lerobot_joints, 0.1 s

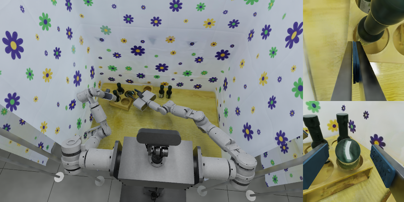R joints -34 114 145 24 -75 -20 -9, 579 211 131, 59 76 -27, 79 -61 1, 60. L joints 40 93 64 88 10 -111 -142, 539 385 102, 42 -8 -90, -21 -98 -1, 0. Camera -172 13 1298, 51 3 -86, 7 -100 0
{"right_j1.pos": -33.8, "right_j2.pos": 113.7, "right_j3.pos": 144.7, "right_j4.pos": 23.8, "right_j5.pos": -75.2, "right_j6.pos": -20.4, "right_j7.pos": -8.7, "right_grip.pos": 64, "left_j1.pos": 40.1, "left_j2.pos": 93.3, "left_j3.pos": 63.6, "left_j4.pos": 88.3, "left_j5.pos": 10.0, "left_j6.pos": -111.4, "left_j7.pos": -142.5, "left_grip.pos": 0}

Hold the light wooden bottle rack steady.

{"right_j1.pos": -34.1, "right_j2.pos": 114.2, "right_j3.pos": 145.1, "right_j4.pos": 22.7, "right_j5.pos": -76.9, "right_j6.pos": -20.0, "right_j7.pos": -7.2, "right_grip.pos": 64, "left_j1.pos": 40.5, "left_j2.pos": 93.3, "left_j3.pos": 63.5, "left_j4.pos": 88.2, "left_j5.pos": 10.0, "left_j6.pos": -111.0, "left_j7.pos": -142.5, "left_grip.pos": 0}
